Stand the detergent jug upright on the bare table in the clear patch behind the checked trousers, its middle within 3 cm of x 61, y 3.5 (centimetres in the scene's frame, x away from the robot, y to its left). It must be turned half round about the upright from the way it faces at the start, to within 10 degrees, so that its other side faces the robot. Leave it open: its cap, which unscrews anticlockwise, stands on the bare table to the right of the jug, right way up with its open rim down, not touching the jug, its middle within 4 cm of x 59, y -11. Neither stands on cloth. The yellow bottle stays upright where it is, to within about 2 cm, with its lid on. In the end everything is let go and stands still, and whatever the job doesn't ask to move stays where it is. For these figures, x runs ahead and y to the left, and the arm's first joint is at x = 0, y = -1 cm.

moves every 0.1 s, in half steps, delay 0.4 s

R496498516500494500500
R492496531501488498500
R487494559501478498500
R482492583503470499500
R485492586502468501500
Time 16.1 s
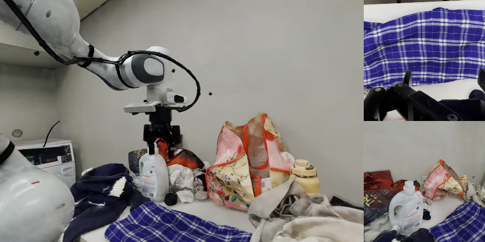C502 R481535401495600500423496564088e412454306

R483492595502466501500
R484492599502466501500
R482490603501464503500
R479490606501464503500
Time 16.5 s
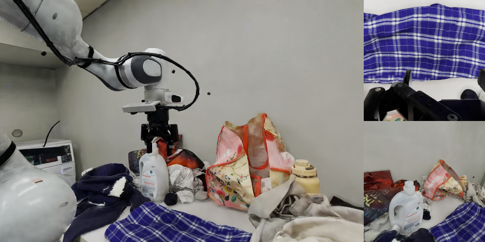C502 R478535408497600500418497557088e415453308

R478490608503462503500
R478490608503462503500
R478490608503462503500
R480490608503462503500
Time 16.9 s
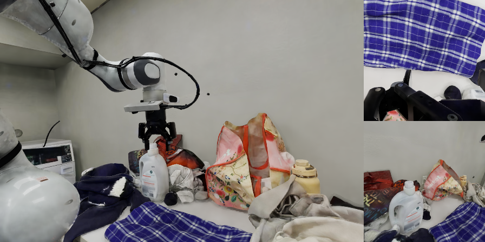C502 R475534420498600499409498542088e420451316

R480490608501462503500
R480490608501462503500
R480490608501462503500
R482492605499462502500
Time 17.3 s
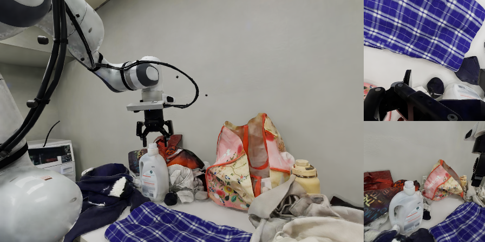C502 R472532434499600500403499525088e425449325

R482490603499462502500
R482490603497462501500
R482490598496462500500
R485490597496462499500
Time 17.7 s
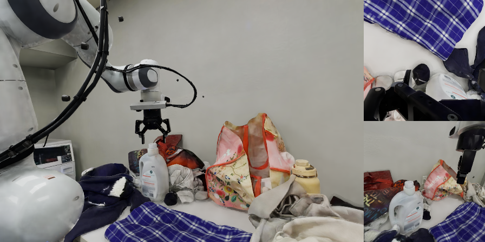C502 R468531449498600501400498508088e430450336

R486490598496462499500
R487490596494462498500
R486490598494462498500
R486490600494460498500
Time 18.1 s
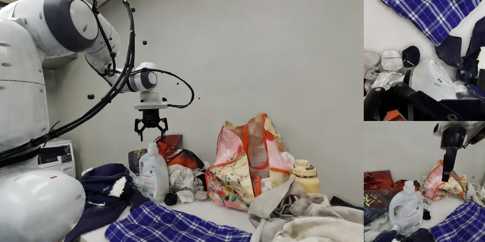C502 R464530464498600502401498490088e434452347

R488490601496460499500
R490492595496464499500
R492492585496468499500
R494494573495472496500
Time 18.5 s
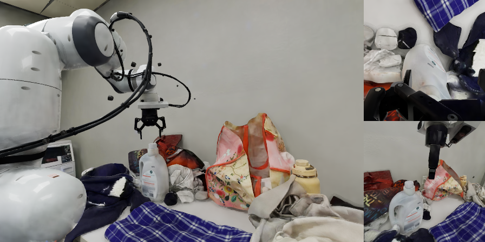C502 R461528477498600502404499472088e437456358

R497494561495476496500
R500494549496480499500
R502496533496486499500
R505496526496488499500
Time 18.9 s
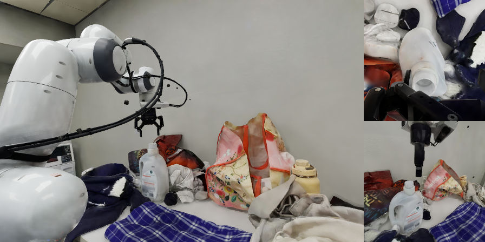C502 R457527490498600502410499457088e440462370

R504496521497488497500
R503496520497488497500
R501496520497488497500
R501498520497488497500
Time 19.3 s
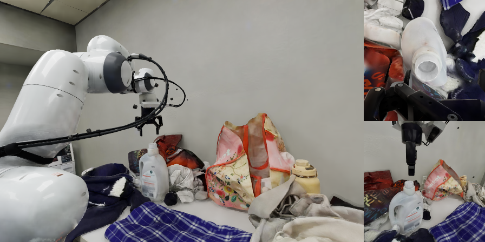C502 R456527497498600502413499450088e441467378

R501498520496488499500
R503500514496490499500
R504502510496494499500
R507502505497496497500
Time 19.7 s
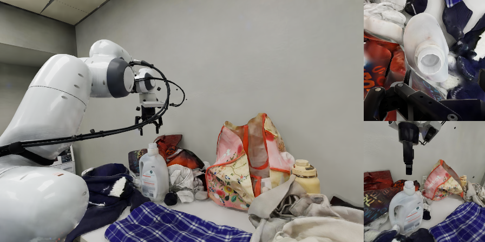C502 R456526500499600502416500446088e441470381

R506500500497496497500
R505500498497496497500
R503500497497496497500
hold
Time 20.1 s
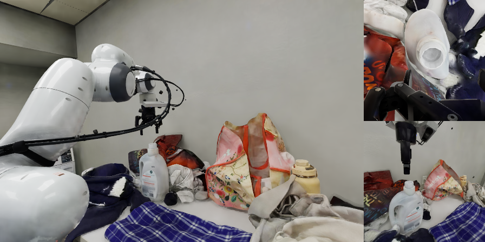C502 R455526502498600502417500444088e441472383

hold
hold
hold
hold
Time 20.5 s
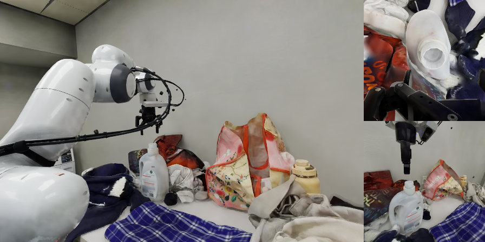C502 R456526502499600501418500443088e441473384

hold
hold
R503512499500500500484
R504526500500500500484
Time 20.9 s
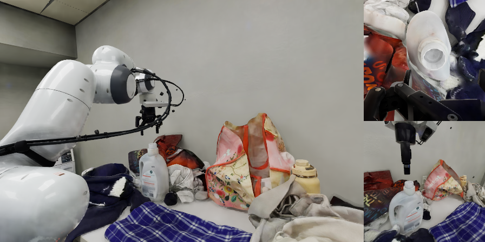C502 R456526502500600500418500443088e441473385

R506544500500498500488
R508556501
R509558504
R512552503
R511536500
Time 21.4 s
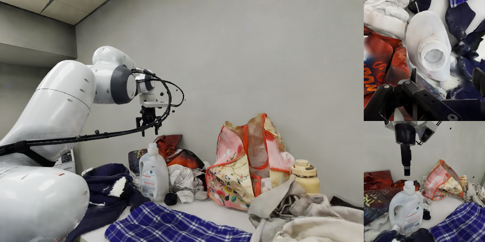C502 R456527502500600500418500443074e441474385

R512528498
R510522497
R509522499
R510524497
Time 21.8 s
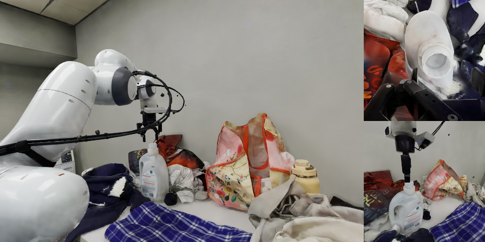C502 R456535503500600499419499442072e442474385

R510524497
R510524497
R510518497
R510512497
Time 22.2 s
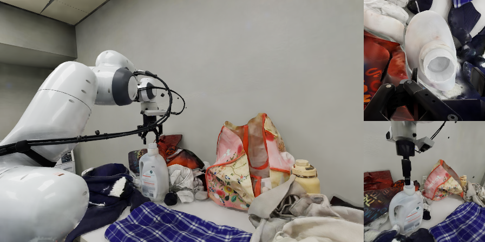C502 R457538503500600499419499442072e442474385

R507508499
R507506499
R507506499
R507506494
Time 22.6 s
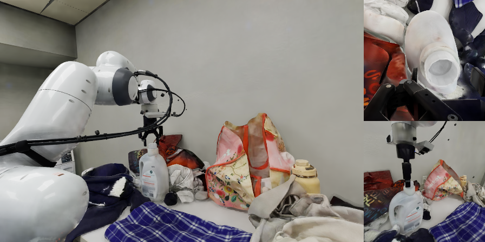C502 R457540503500600499419499442072e442474385

R504502491
R502496490
R499492491
R498494495
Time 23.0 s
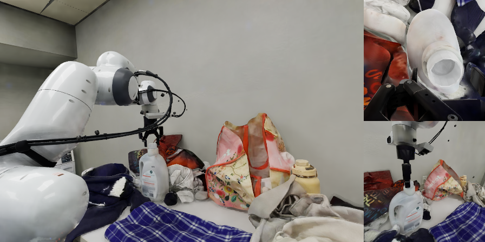C502 R457541504500600500419500442072e442474385

R497496497
hold
R499504502
R499504504
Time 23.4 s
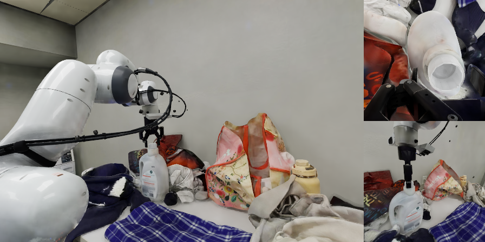C502 R458541503500600500419500442072e443473384

R500502504
R500502504
R500500504
R498500506
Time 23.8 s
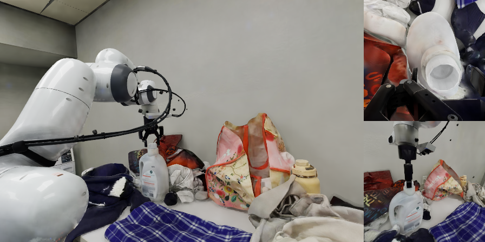C502 R458541503501600500419501442072e442472383

R498500506
R498500506
R498500506
R498500506
R498500506
R498500506
R499500504
R499502504
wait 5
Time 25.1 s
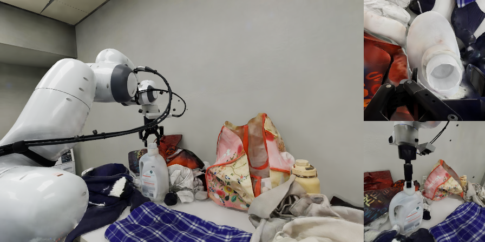C502 R458541503500600501419500442072e442473383

hold
R498498499498498499460
R499498497498498499460
R501500498498500499460
R501500496497500501460
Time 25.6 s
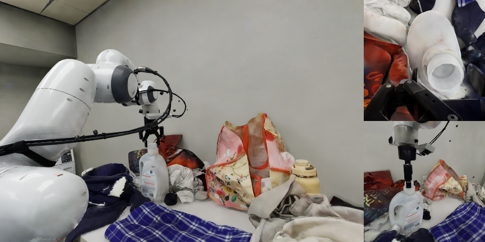C502 R458541503500600501418500442072e443473384

R502500494497500501460
R502500494497500501460
R502500494498500499460
R502500494498500499460
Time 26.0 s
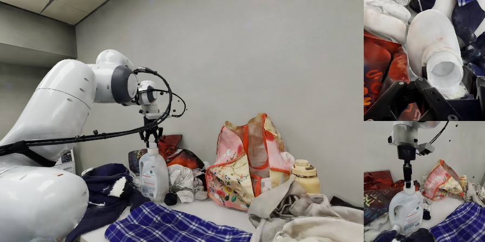C502 R458541504500600501419500442048e442473384

R501500496
R501500496
R501500496
hold
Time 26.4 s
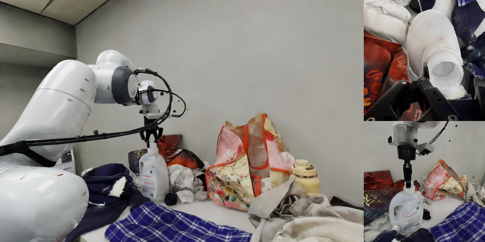C502 R458541504500600500419500442046e442473384

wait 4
R501482496
R500464496
R500420494
R500380496
R514370476504516500490
R526378457507530499490
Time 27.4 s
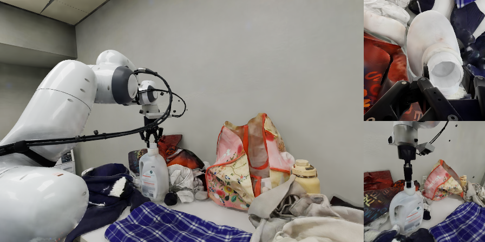C502 R458541503500600499419499442046e443473384

R540414438507544499490
R548444424506552500490
R534468436506544500490
R533482429506546500490
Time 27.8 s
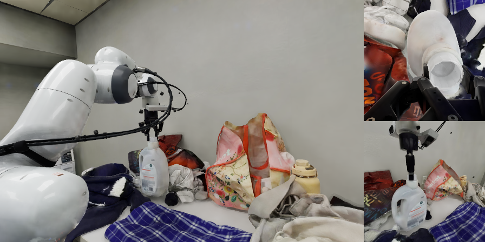C502 R460530499500600497417498444046e442473383

R532486427509550499490
R520486445511540500490
R520482445511544500490
R522480446512550498490
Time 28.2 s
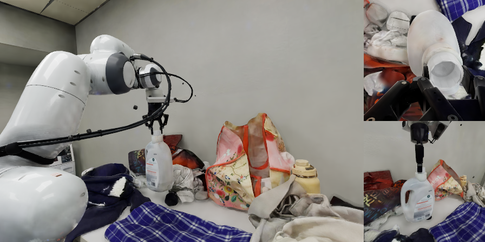C502 R467523491500600496408499461046e443467377

R521480448512556498490
R523480449512560496490
R519482452512560496490
R517482457512562496490
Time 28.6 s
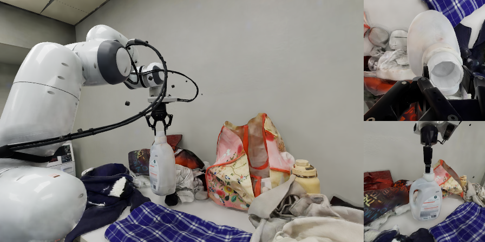C502 R472523482499600495402498480046e443462370

R513482462512562498490
R512482466513562499490
R512482470514562497490
R513482473512562496490
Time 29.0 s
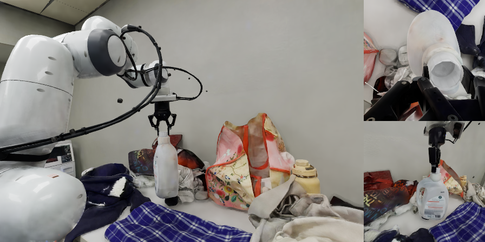C502 R477523474500600494400500507046e442459364

R512480475512562496490
R512480477512562496490
R511480478512562496490
R512480481512562496490
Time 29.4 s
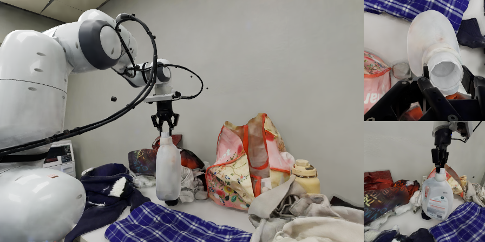C502 R481523469499600495406501535046e441457360

R513482484512562496490
R512482486512562496490
R513482488512562496490
R515482489512562496490
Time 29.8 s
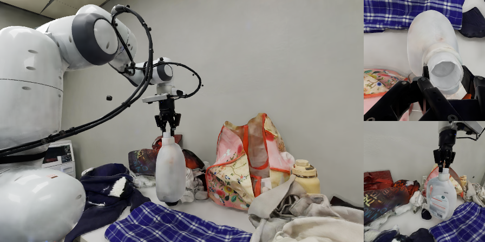C502 R484523464499600494420502560046e440455356

R515480491512562496490
R516480493512562496490
R517480496512562496490
R516480498512562496490
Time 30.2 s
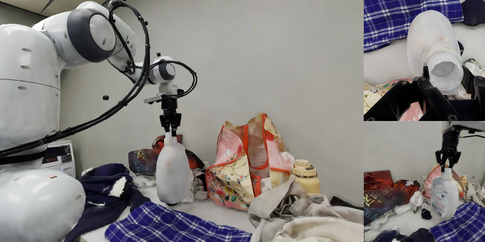C502 R487523461499600494440504580046e440455354

R517482500512562496490
R516482502510562496490
R517482505510560496490
R519482507510560496490
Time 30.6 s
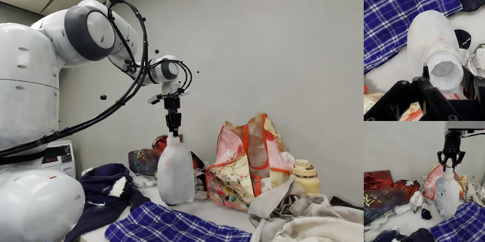C502 R490523459499600495465505594046e441454353

R520484510510562496490
R521486513510562496490
R524488516510562496490
R525490519510562496490
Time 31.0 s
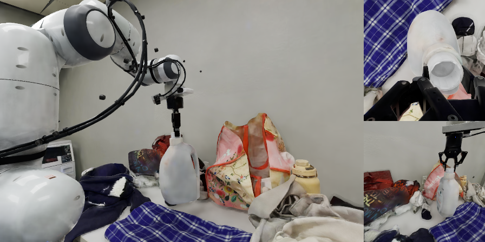C502 R494523457499600495493505600046e441454353

R527492524510562496490
R527492528510562496490
R528494533510562496490
R531492536510560496490
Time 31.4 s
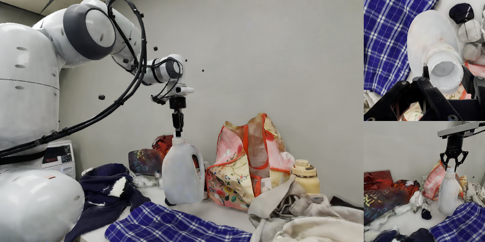C502 R497524456499600495521505598046e442454353

R532494539510560496490
R531496541510562496490
R530500542510562496490
R530506542510562496490
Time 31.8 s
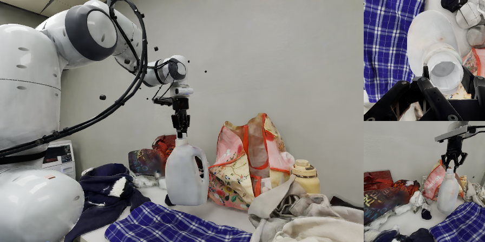C502 R500525456499600495548505588046e443455354

R528522542510560497490
R525534540510558497490
R518528535510544497490
R513526533510532497490
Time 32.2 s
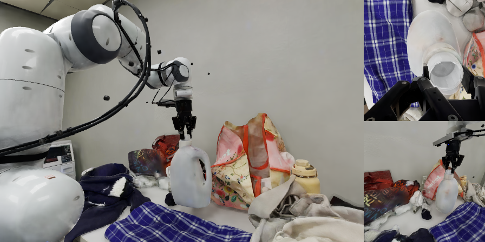C502 R504527457499600495571504571046e444456356

R506522528512522498490
R501518524512516496490
R498514521512514496490
R497510518512512498490
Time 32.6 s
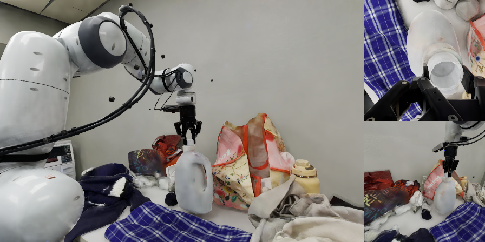C502 R507534459499600495585504552046e446458360

R495502517510510497490
R497502518510508497490
R497502518510508497490
R499500519512506498490
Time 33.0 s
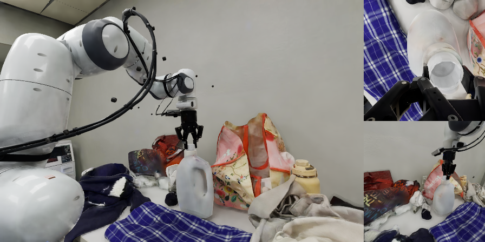C502 R508539460499600495588503547046e447459361

R497504518512506498490
R497508518510506497490
R497508518510506497490
R497508518510506497490
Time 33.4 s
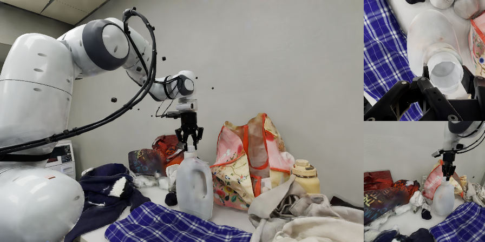C502 R508541460499600495589503546046e447459361

R497508518510506497490
R497508518510506497490
R497508518510506497490
R496508516510506497490
R497508514508504497490
R497508514507504499490
R498508514507502499490
R498508514507502499490
R498508514507502499490
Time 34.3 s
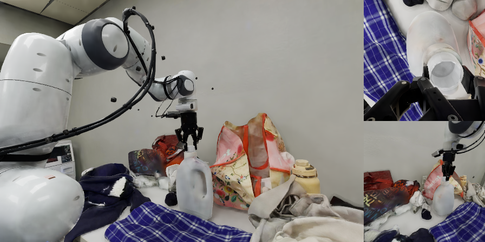C502 R508541461499600497589502545046e447458361

R498504514507502499526
R499502513505502498526
R497496512505502498526
R495490507505502498519
R493488506504502500511
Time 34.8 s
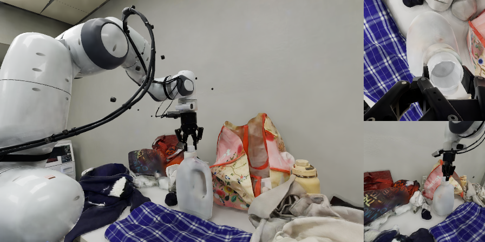C502 R508541461499600497590502544046e447458360

R493488506
R492488503
R492488503
R494488504
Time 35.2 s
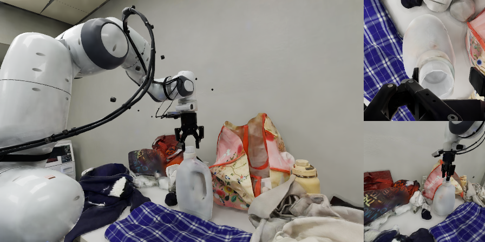C502 R508541461500600498590501544071e447458360

R494488504
R494490504
R495494502
R496498500
hold
R501504498
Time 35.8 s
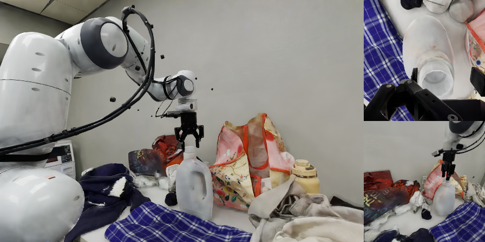C502 R508540462500600499590501544072e446458360

R501504498
hold
hold
hold
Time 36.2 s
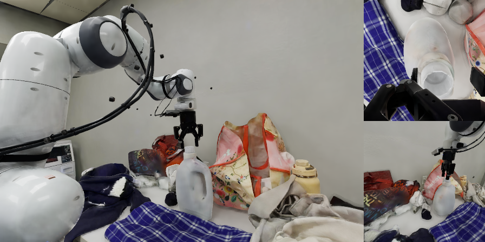C502 R507539462500600500590500543072e446458360

hold
hold
hold
R500500494
R499500487
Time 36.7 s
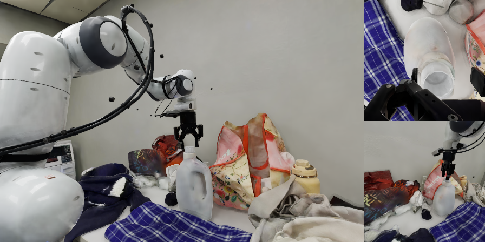C502 R507540462500600500590501543072e446458360

R499500482
R499500482
R499498482
R500500483
R501500487
R501500492
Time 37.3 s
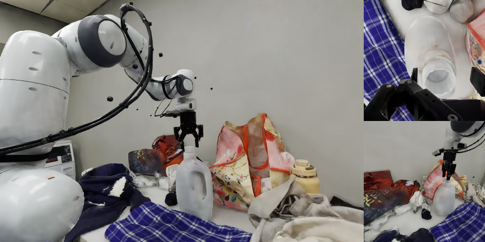C502 R507540461499600500590501543072e446457359

R502500494
hold
hold
hold
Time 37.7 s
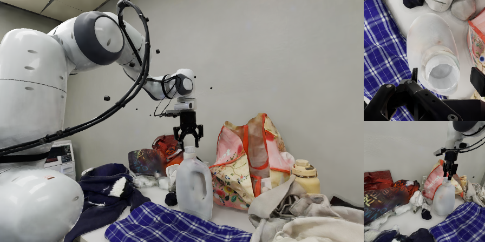C502 R507540459499600500590501543072e445456357

R503500499499498497460
R503500499499498497460
R503500499499498497460
R503500499499498497460
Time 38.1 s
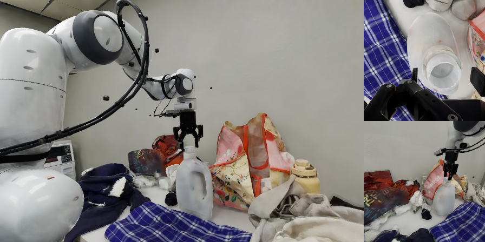C502 R507540459499600500591501543072e445456357

R503500499499498497460
R503500499498498499460
R503500499498498499460
R503500499498498499460
